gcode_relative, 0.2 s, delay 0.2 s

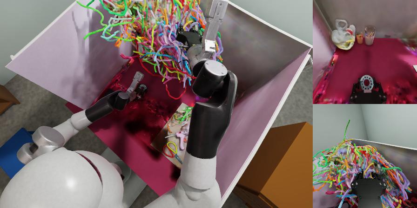R 645 81 613, 62 68 -40, 64 -73 -25, 28. L 510 222 56, 69 9 -72, 13 -99 -1, 50. Camera 276 -105 1118, 19 17 -97, 66 -75 0

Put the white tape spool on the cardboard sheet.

T1 G91 G1 X0.0 Y0.0 Z0.0 A0.0 B0.0 C0.0 S0.0
T2 G91 G1 X-15.9 Y-22.3 Z2.5 A-0.2 B-0.2 C-4.3 S8.6
